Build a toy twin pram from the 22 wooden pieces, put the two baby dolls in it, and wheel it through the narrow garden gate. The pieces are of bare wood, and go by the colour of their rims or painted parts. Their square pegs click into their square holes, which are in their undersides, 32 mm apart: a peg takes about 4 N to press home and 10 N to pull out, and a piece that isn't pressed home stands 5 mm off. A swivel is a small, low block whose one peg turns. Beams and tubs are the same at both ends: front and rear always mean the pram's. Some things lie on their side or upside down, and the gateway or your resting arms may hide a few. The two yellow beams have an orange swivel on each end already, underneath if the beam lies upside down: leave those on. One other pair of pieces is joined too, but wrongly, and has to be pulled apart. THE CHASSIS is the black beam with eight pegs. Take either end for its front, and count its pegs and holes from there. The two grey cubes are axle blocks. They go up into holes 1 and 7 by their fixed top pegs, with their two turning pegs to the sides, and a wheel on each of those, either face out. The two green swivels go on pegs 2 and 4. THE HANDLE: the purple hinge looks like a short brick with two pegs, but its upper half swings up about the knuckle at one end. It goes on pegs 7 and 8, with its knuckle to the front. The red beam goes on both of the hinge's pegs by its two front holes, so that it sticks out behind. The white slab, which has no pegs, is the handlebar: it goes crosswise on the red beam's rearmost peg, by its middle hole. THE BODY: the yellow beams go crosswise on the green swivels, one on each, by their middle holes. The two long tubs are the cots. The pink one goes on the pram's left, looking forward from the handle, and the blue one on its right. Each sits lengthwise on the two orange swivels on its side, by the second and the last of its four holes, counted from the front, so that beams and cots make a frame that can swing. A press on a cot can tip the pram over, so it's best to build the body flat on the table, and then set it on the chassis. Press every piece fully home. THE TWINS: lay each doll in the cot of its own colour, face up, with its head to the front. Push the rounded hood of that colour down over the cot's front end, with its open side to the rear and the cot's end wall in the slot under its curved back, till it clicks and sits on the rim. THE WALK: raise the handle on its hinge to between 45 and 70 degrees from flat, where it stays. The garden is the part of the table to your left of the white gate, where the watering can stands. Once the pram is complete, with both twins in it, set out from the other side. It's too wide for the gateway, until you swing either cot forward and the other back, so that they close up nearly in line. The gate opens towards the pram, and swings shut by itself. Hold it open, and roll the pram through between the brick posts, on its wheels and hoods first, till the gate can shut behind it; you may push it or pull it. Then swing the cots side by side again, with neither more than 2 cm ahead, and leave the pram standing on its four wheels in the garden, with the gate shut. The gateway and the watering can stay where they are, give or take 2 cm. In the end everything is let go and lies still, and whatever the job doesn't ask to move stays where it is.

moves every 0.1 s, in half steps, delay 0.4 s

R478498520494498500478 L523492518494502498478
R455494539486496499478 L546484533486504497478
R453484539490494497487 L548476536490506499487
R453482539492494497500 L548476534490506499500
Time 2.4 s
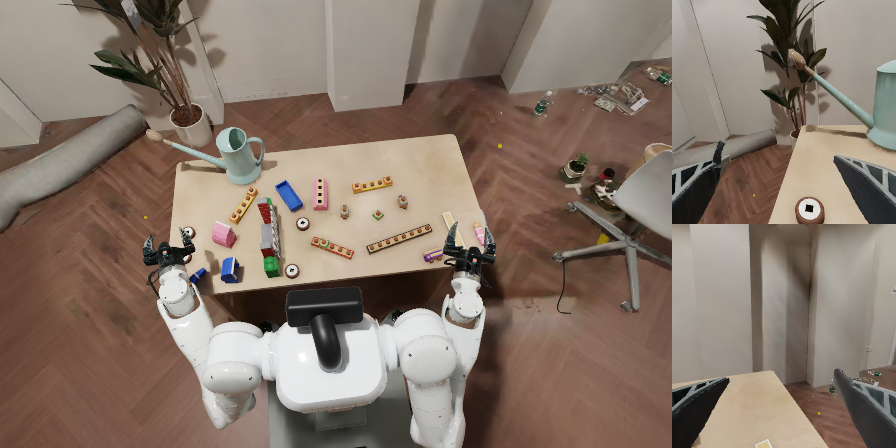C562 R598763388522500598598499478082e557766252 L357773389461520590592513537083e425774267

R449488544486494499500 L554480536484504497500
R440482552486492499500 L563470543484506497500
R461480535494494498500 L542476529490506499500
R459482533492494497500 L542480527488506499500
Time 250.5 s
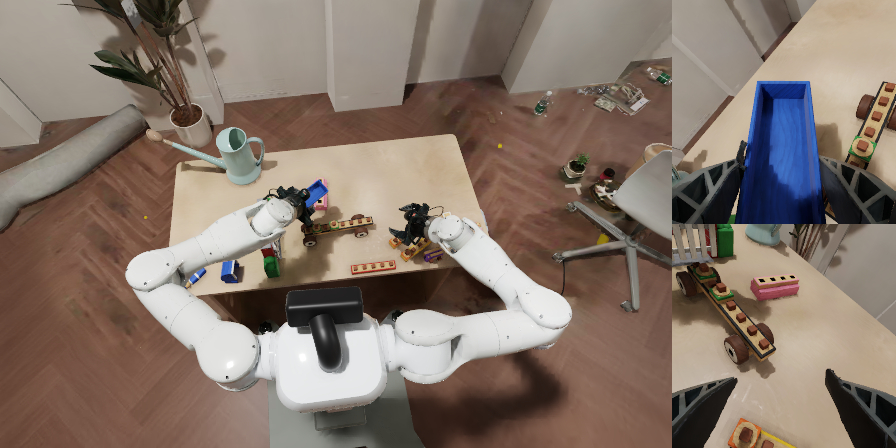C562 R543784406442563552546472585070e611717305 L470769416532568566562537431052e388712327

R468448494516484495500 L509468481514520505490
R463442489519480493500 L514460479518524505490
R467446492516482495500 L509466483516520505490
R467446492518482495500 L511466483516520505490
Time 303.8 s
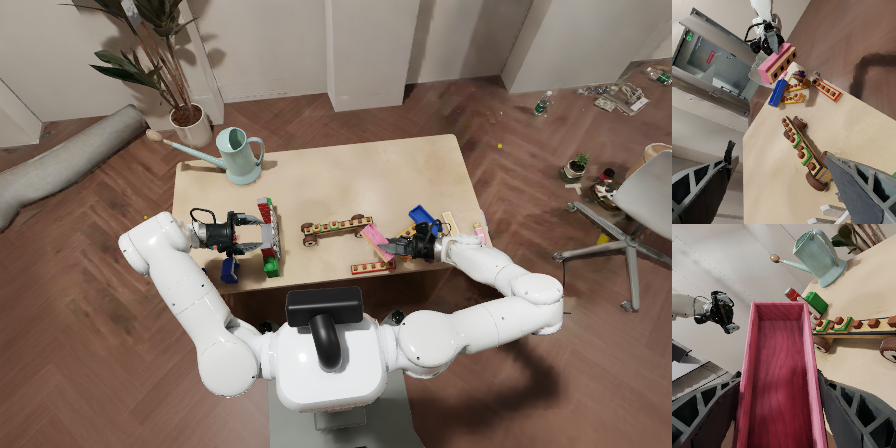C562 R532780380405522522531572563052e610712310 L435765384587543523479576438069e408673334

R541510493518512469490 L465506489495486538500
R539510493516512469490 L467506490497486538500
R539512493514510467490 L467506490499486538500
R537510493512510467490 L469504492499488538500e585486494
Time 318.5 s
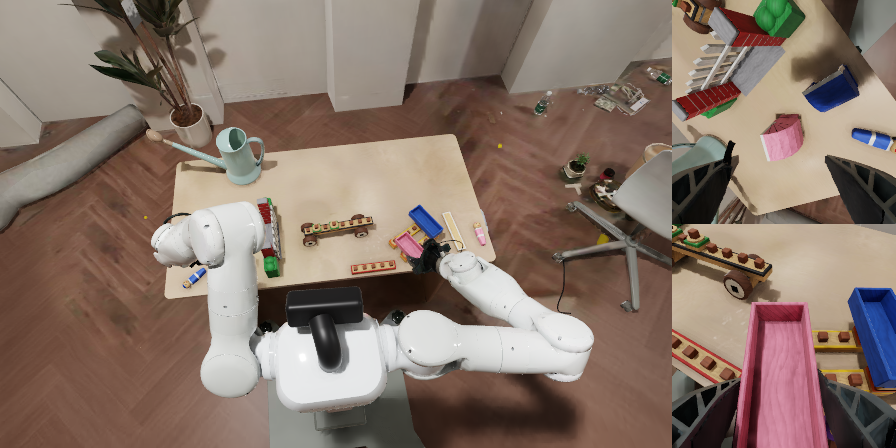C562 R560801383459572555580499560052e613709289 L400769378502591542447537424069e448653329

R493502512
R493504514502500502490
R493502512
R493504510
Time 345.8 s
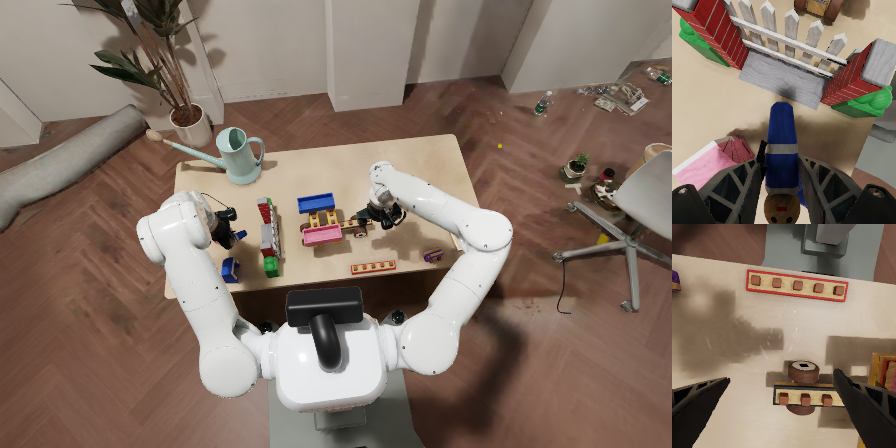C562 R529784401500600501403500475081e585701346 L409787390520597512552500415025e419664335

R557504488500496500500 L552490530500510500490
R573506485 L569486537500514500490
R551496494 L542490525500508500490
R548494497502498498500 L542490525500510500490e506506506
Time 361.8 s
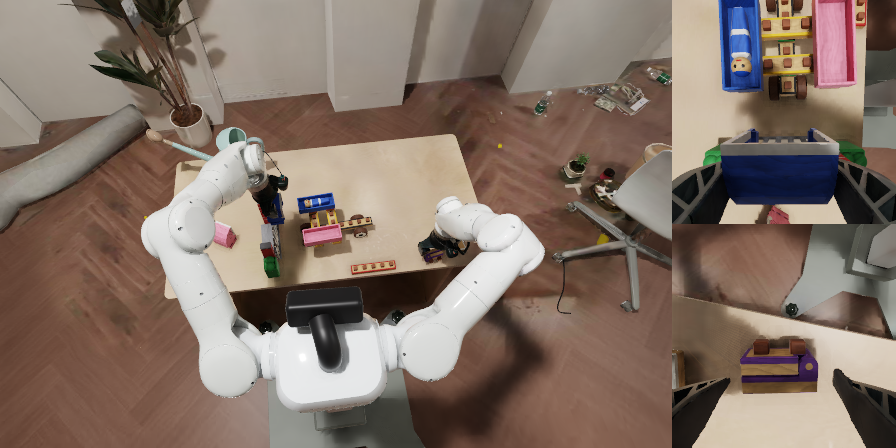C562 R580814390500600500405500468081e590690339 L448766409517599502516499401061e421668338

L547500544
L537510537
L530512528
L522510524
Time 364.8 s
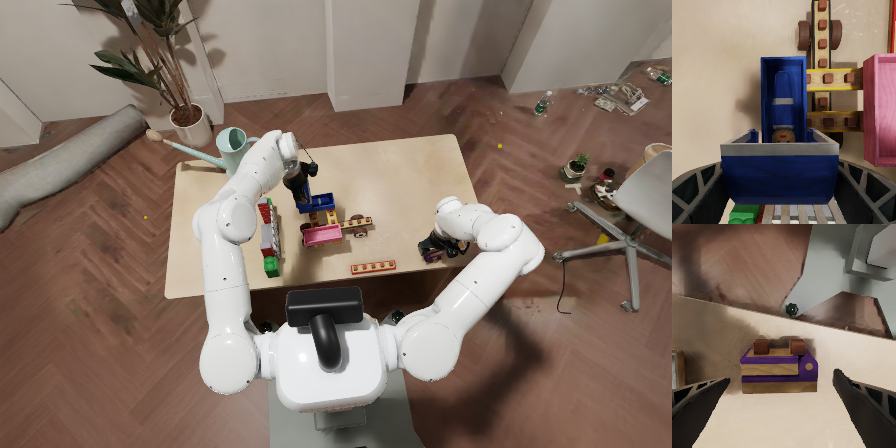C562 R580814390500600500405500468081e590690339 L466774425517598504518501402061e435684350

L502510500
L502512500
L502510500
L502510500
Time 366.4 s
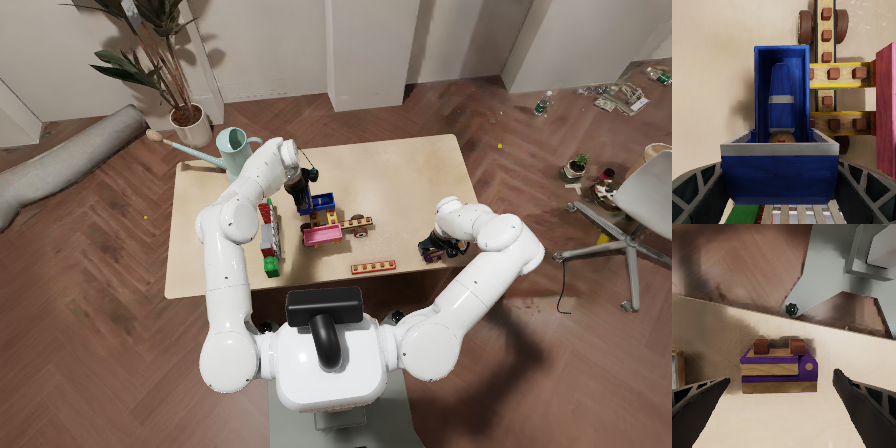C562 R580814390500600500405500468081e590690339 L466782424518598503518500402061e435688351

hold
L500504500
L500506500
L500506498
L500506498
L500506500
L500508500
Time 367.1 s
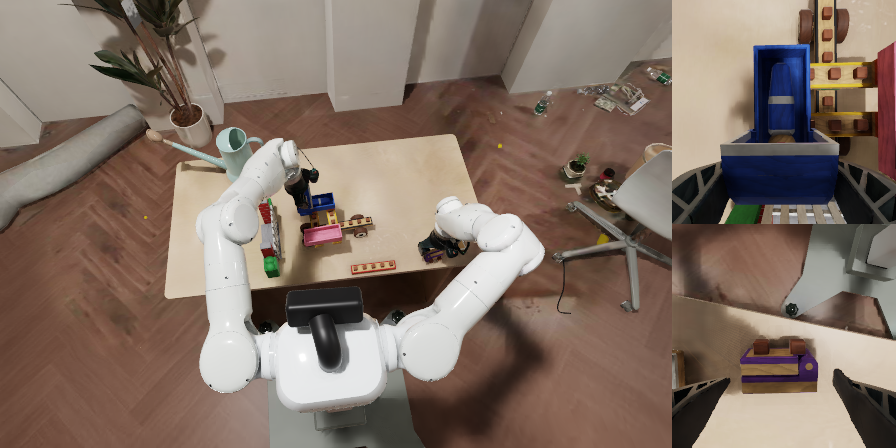C562 R580814390500600500405500468081e590690339 L466783425518598504518500402061e435688351

L500508500
L500508498
L498508496
L498510494
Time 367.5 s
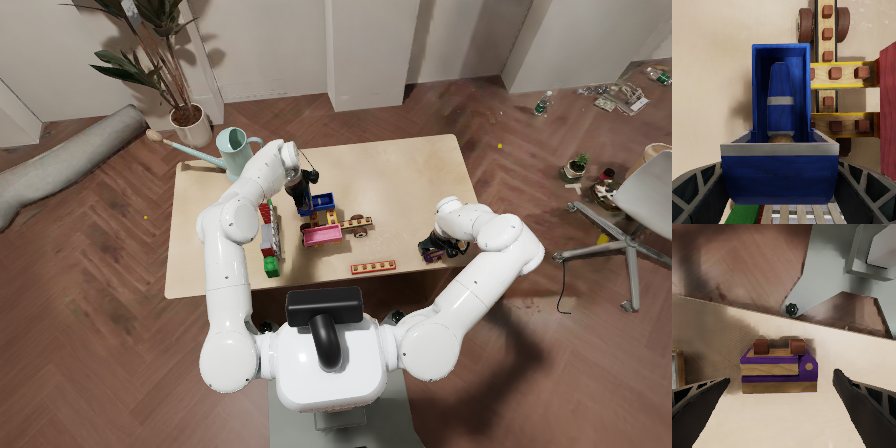C562 R580814390500600500405500468081e590690339 L466784424518598504518500402061e435689351

L498510494
L500500500
hold
hold
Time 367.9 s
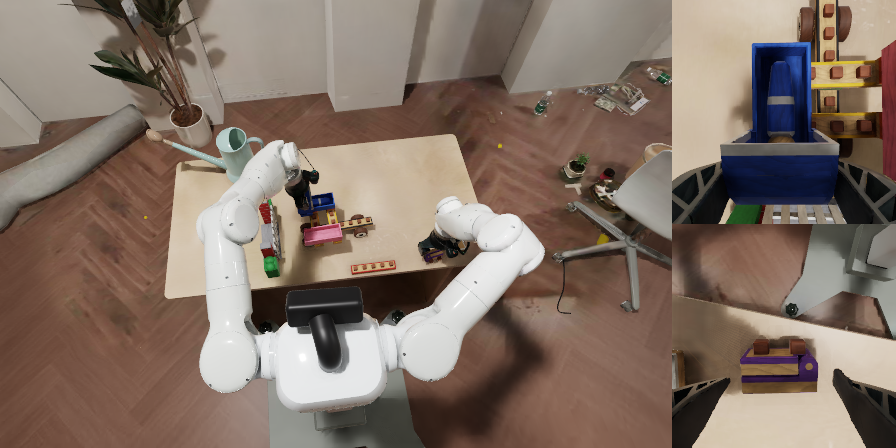C562 R580814390500600500405500468081e590690339 L466784425518598504518501402061e435689351

hold
hold
L498502500502500500516
L500502500502500500516
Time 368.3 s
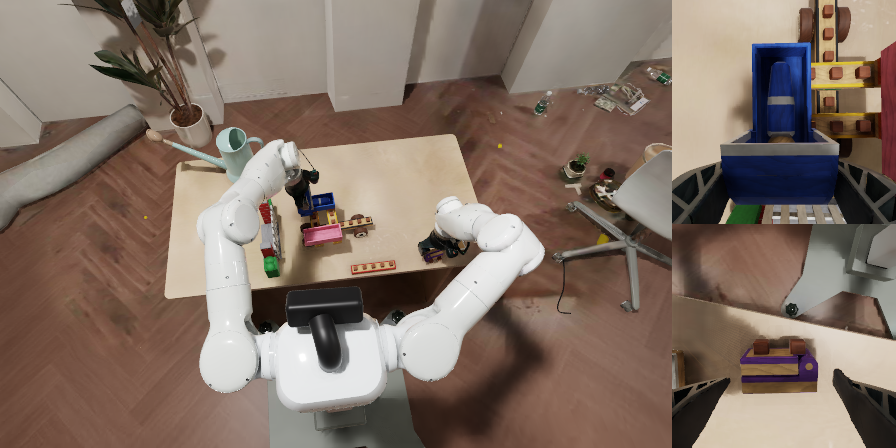C562 R580814390500600500405500468081e590690339 L466784425518598504518501402061e435689352

L500502498500500500514
hold
hold
hold
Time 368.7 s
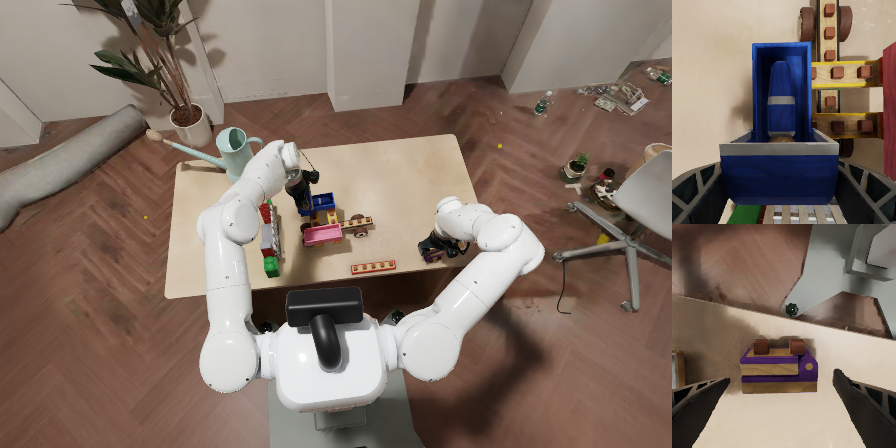C562 R580814390500600500405500468081e590690339 L466785424518598504518501402073e435689352

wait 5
R500512502
R500522502
R500524502
R500520500
R500516502
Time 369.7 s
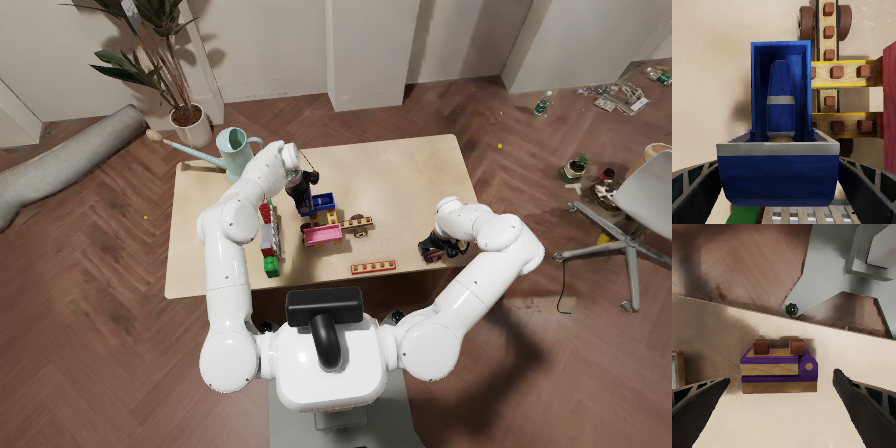C562 R580814391500600500405500468081e590690339 L466785425518598504518501402075e435689352

R502512502
R502512502
R500514502
R500512500
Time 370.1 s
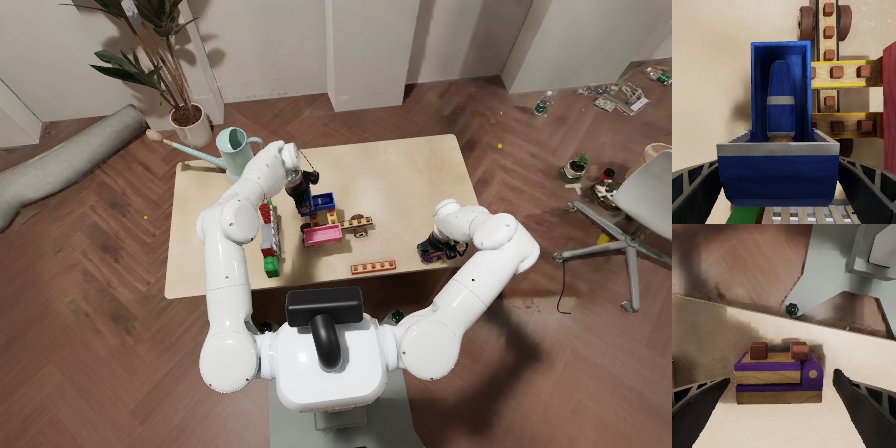C562 R580818391500600500405500468081e589693341 L466785425518598504518501402075e435689352

R500506500502500500460
R502502502502500500460
R500502500500500500460
R500500500500500500460
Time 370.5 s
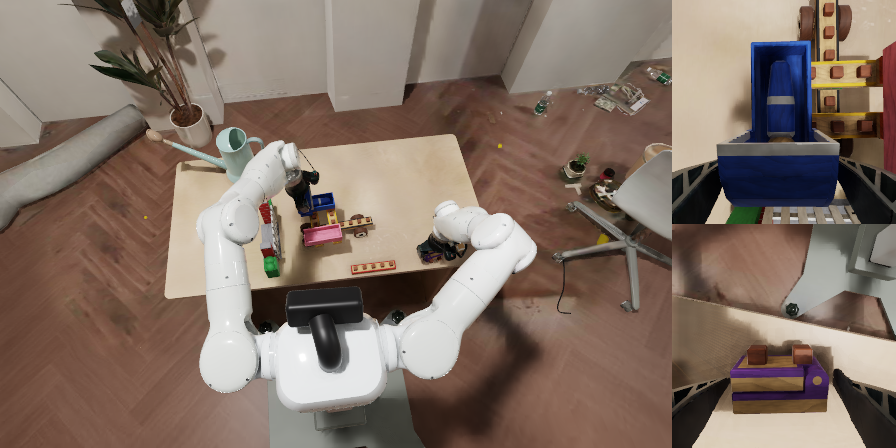C562 R580821391500600500405500468081e589694341 L466785425518598504518501402075e435689352

R500500500500500500460
R500500500500500500460
hold
hold
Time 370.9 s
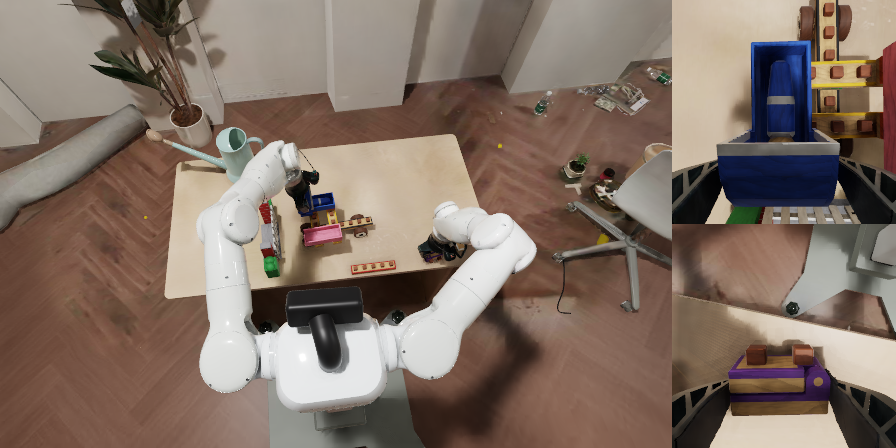C562 R580821391500600501405500468063e589694342 L466785425518598504518501402075e435689351

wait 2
R496468500498508504490 L500462500
R490434499497516510490 L500426500
R461422507497526514490 L500418504502512494500
R435426507495532518490 L500434500505522490500
R425438507495526518490 L498456494505526490500
R433448507495524516490 L503466490505526490500
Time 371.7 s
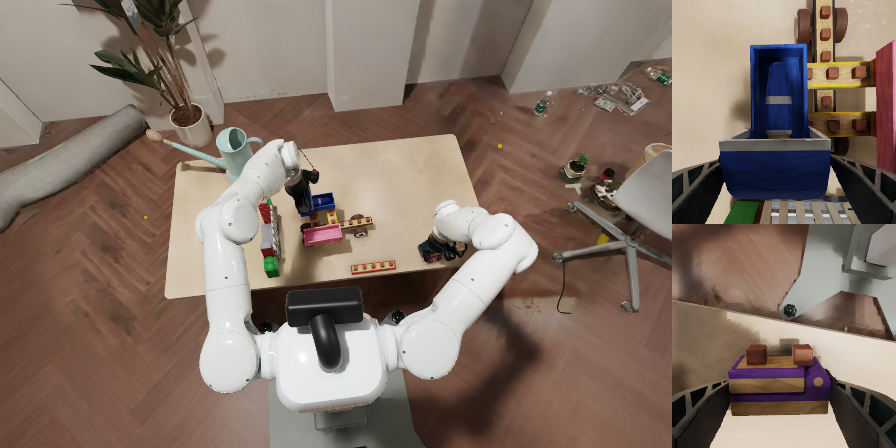C562 R579815390497600499404497473063e590692340 L466777425517598504518501402075e434686350

R444460504493520512490e477470508 L501478486505524492500
R444460504493518510490e471466512 L501480482505524492500e465490487
R444458504491520509490 L504484476507524490500e461490485
R446460504493520510490 L508484476505522488500
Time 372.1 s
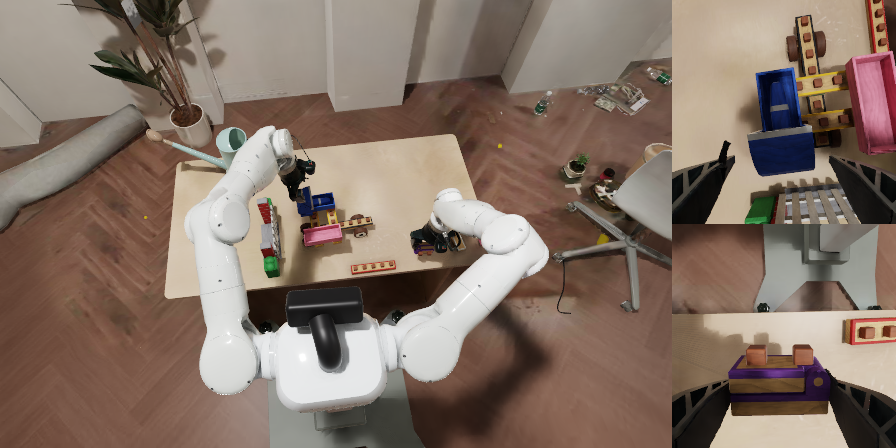C562 R566803391484599496401484495063e590685337 L467767424525597504501504400075e431680348

R448460504491520509490 L506486474505524490476
R444458502489520511490 L504486474507526490476
R448462504491518509490 L504488476507522492486
R448462502491518509490 L504486474509522493500
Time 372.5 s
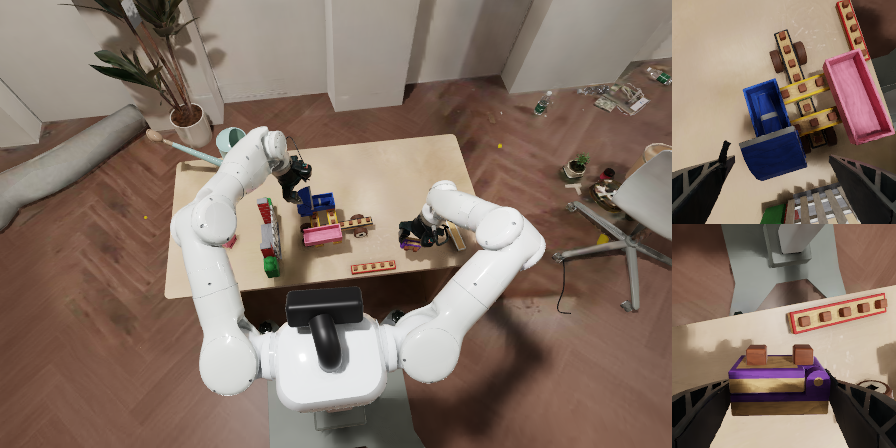C562 R554795391475597493404476512063e586680338 L467764420532595503484509402075e425678345

R442460500489520509490 L504486472509524491500
R446462502489518509490 L502486474507522490500
R448462502489516509490 L504488476509522491500
R446460502487518509490 L504486476511524489500e463502481
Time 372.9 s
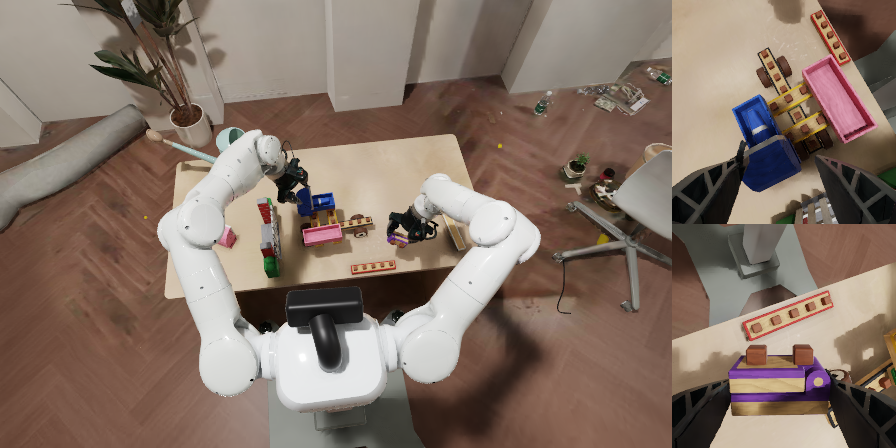C562 R542788392466593491409469528063e581675340 L468761415538593503468516406052e419675342

R450460504487518507490e488488501 L504488474509522491500e463504483
R450460504487518507490e494494500 L506486474509520491500
R439458506487520511490 L506486472511522491500
R445462506487518509490 L504486476511522491500
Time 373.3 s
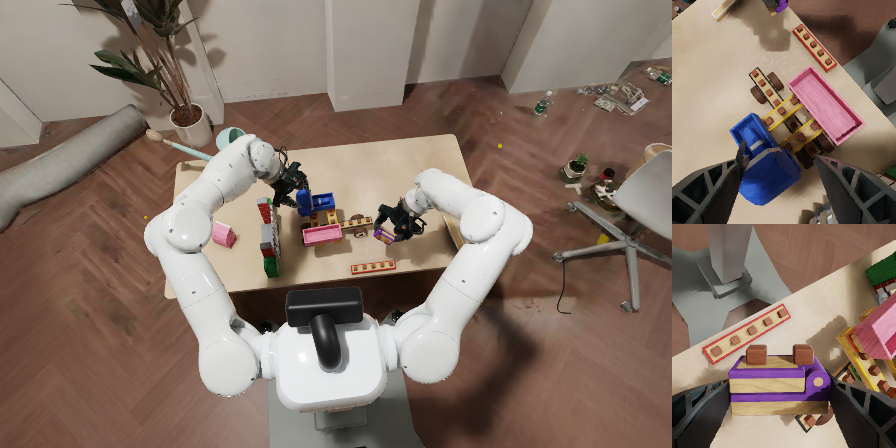C562 R530780392457589488417466544063e576671341 L468758410544590502454524414052e414673338

R445460506487516507490 L504488474511522489500
R443458506485518509490e500502500 L504486474513522489500
R446460504487516509490e510506499 L502486476511520491500
R444460504485518511490 L504486476511520491500
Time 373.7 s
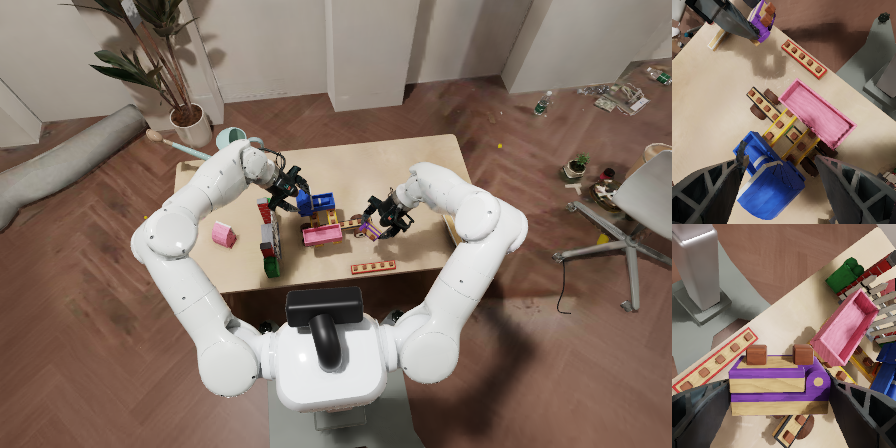C562 R519772392449585485426466559063e573669341 L469755406550586501444534424052e408673335

R442460504483518509490 L504486474513522489500
R446464504485516509490 L504486474513520491500
R440476500483516509490 L504486474515520491500
R432488497479518509490 L506484470517522489500e462524477
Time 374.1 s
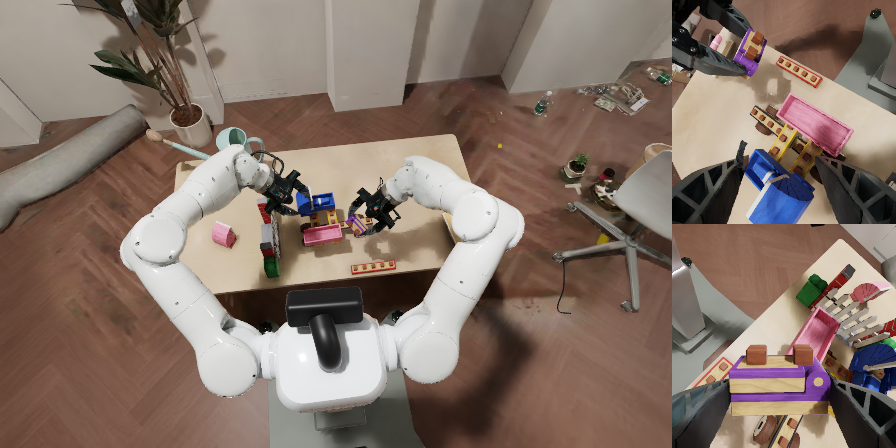C562 R508764392441579483437469572063e571669342 L470752401557582500436544437052e402674331

R442494496483512507490e495520516 L504488476513518489500e465528481
R455518491492506505490e499524518 L514492475513520487500
R459534491496506504490 L518500473517524487500
R475532488 L516502479513518491500
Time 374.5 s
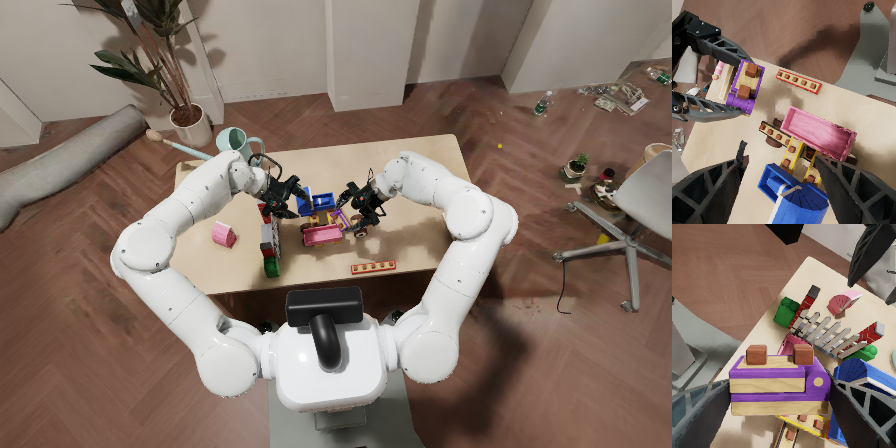C562 R495759392434573481450475583063e569669344 L470749396562579500431555453052e397675327

R489512491 L521514489513516491500
L526522496515518489500e487548511
L521522493509514491500e487544509
L518514497504506494500
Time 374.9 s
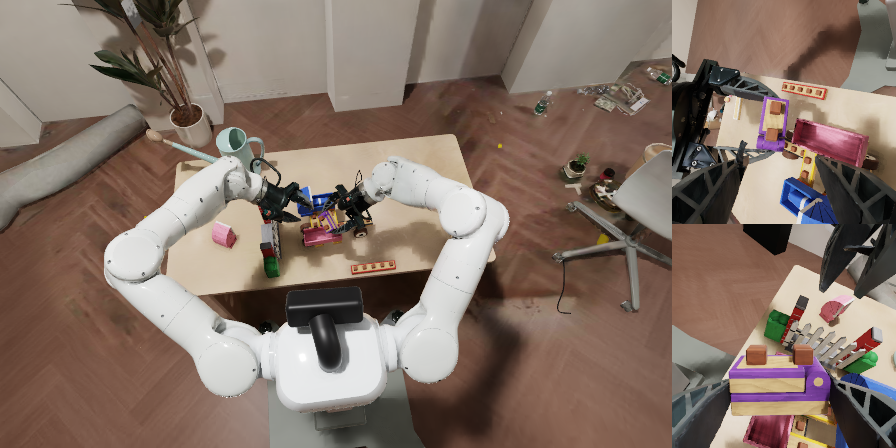C562 R487763391432570481453478586063e567672346 L473749392568573499430564468052e392681325

L516514501
L514516499
L514514497
L512514497
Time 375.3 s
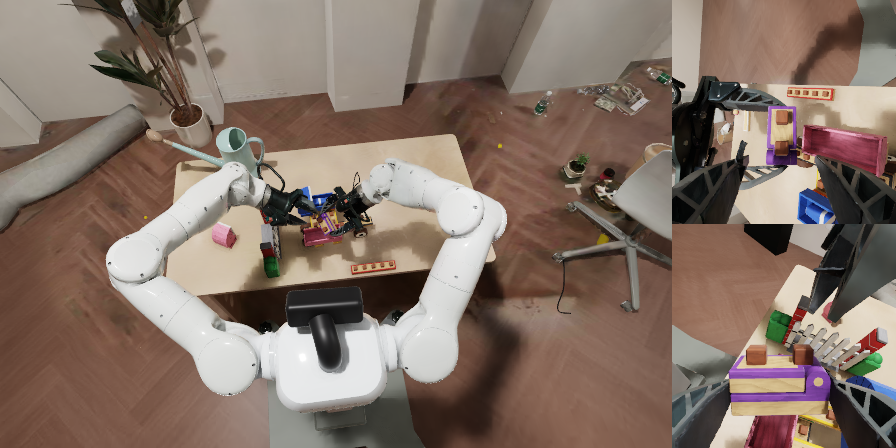C562 R487763391432570481453478586063e566673347 L477752391572569499432570480052e390687326

L512514497
L512514497
L510510497
L506508496
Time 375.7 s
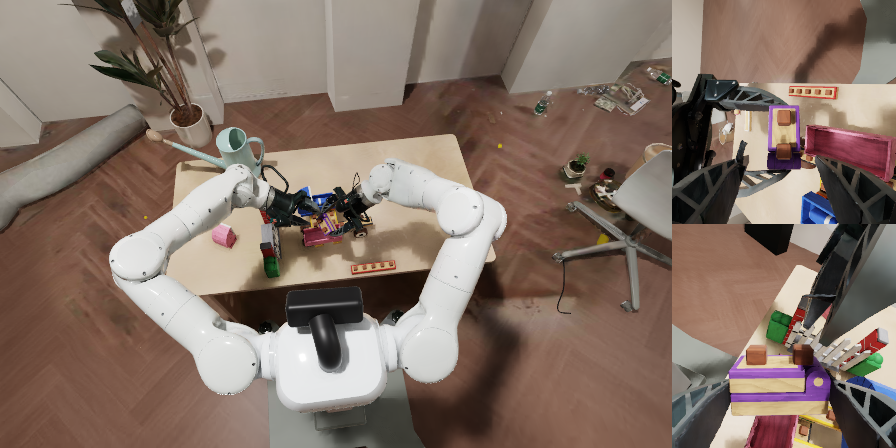C562 R487763391432571481453478586063e566673347 L479754391572569499432570480052e391688327

L504504498e498512502
L502504498e498510502
hold
hold
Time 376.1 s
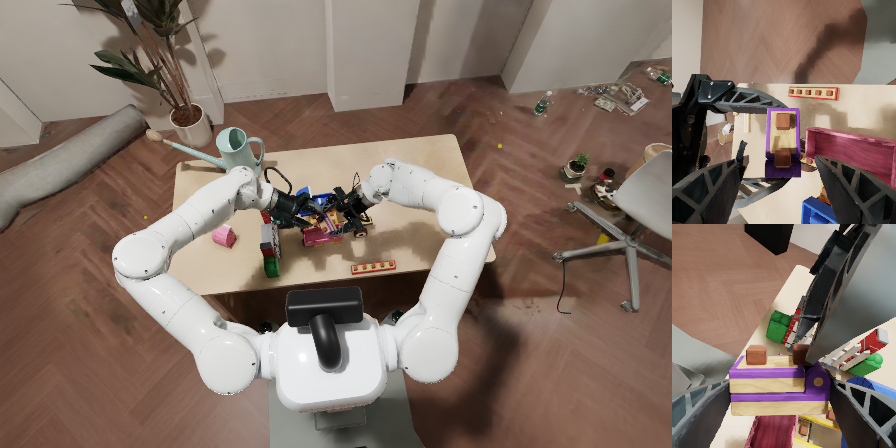C562 R487763391432571481453478586063e566673347 L481756391572569499432570480052e391689328

hold
hold
hold
L512512501
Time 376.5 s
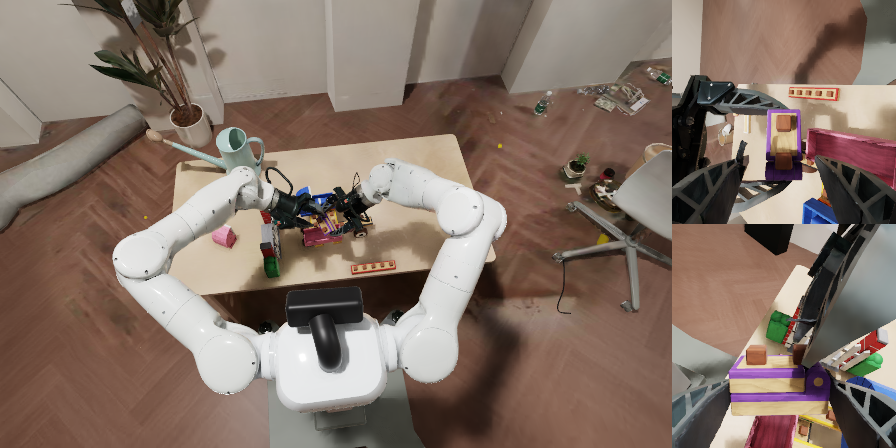C562 R487763391432570481453478586063e566673347 L481756391572569499432570480052e392690329

L522522500500500502500
L524522500
L520516497
L516514499
L514512499
L514510499
L514510499
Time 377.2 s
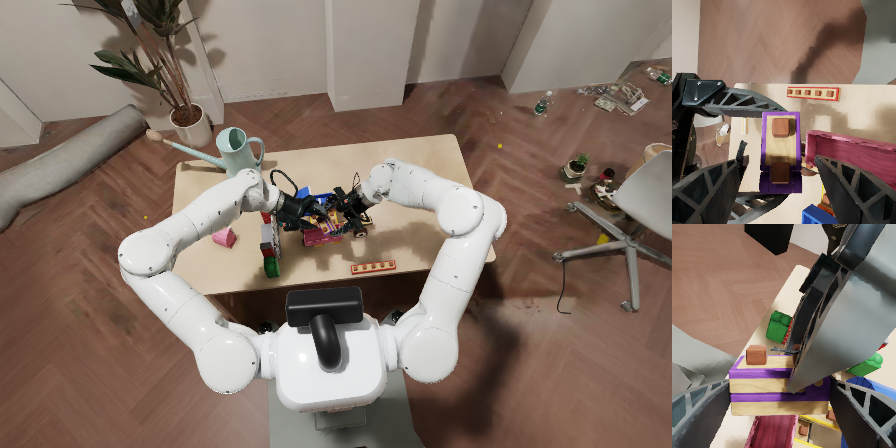C562 R487763391432570481453478586063e566673347 L485760391571570499431570480052e393691331

L514510499
L512510499
L508504501500500500460
L504500500500500500460
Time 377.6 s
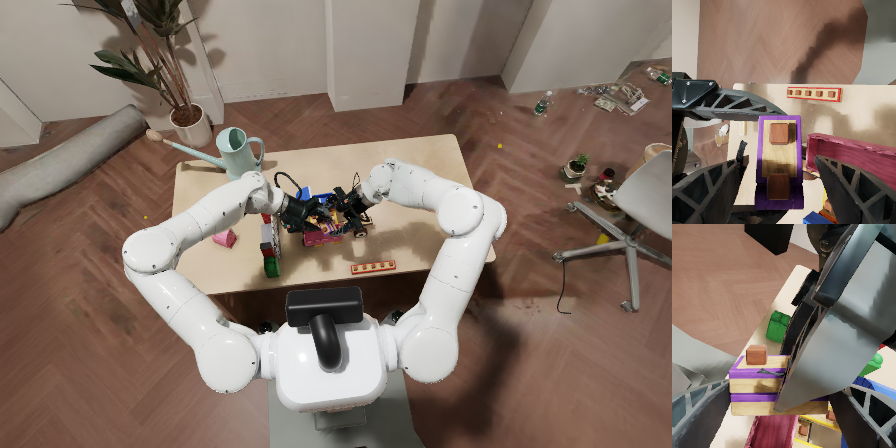C562 R487763391432570481453478586063e566673347 L487762391571570499431570480052e394691332

L502498500500500500461
L500500500500500502470
L500500502500500502470
L500500502500500500470e496510500
